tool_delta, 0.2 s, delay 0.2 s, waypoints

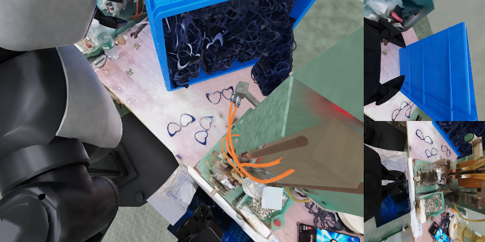R 90 746 -113, 43 81 40, 67 1 -75, 4. L -204 580 584, 80 56 23, 25 3 -97, 92. Camera 858, 0 96 27, 100 0 0

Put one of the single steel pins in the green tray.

R554611518501500495496
